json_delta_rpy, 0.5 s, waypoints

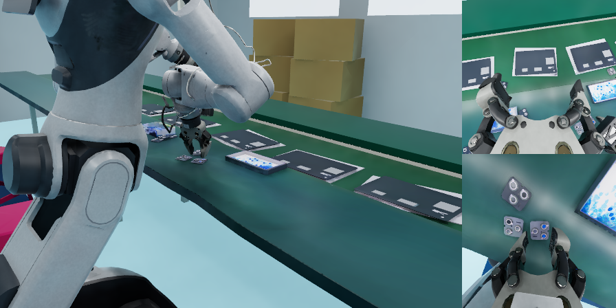R 266 32 32, 31 18 -93, 51 -86 0, 45. L 460 246 239, 82 -12 -56, -15 -99 -1, 121. Camera -422 -1025 428, 58 75 -30, 79 -61 0

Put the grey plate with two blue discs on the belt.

{"right": {"position": {"x": -0.6, "y": -0.7, "z": -16.6}, "rotation": {"roll": -0.2, "pitch": 0.3, "yaw": -0.2}, "grip": 0.47}}
